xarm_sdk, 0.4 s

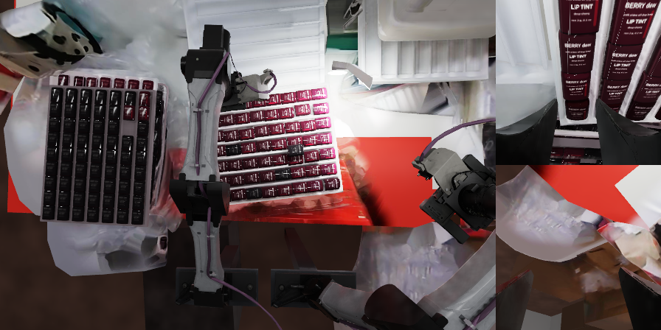R 229 -395 281, -2 1 -100, 73 -68 -2, 87. L 489 134 141, -2 -5 -100, -99 -13 3, 37. Camera 295 -2 939, 4 6 -100, 0 -100 -6
right.set_servo_cartesian([228.7, -395.1, 281.0, -178.9, 0.2, 46.8])
right.set_gripper_position(847)
left.set_servo_cartesian([489.4, 134.0, 140.6, 178.4, -2.6, -82.2])
left.set_gripper_position(362)

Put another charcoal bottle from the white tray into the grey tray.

right.set_servo_cartesian([228.8, -395.2, 281.0, -179.0, 0.2, 46.9])
right.set_gripper_position(850)
left.set_servo_cartesian([489.1, 128.9, 186.2, 183.4, -3.1, -82.5])
left.set_gripper_position(447)
